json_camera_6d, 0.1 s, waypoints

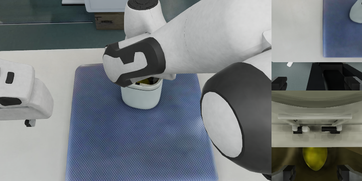R 16 -37 891, 0 57 82, 98 18 -13, 57. L -248 60 566, 0 55 84, 100 -4 2, 78. Camera 874, 0 -56 -83
{"right": {"position": [0.016, -0.037, 0.891], "rotation": [0.218, -0.805, 0.552, 0.976, 0.178, -0.126], "gripper": 0.057}, "left": {"position": [-0.248, 0.060, 0.566], "rotation": [-0.042, -0.836, 0.547, 0.999, -0.036, 0.021], "gripper": 0.078}}

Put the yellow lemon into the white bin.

{"right": {"position": [0.017, -0.042, 0.884], "rotation": [0.150, -0.816, 0.559, 0.989, 0.121, -0.088], "gripper": 0.064}, "left": {"position": [-0.248, 0.060, 0.566], "rotation": [-0.042, -0.836, 0.547, 0.999, -0.036, 0.021], "gripper": 0.078}}
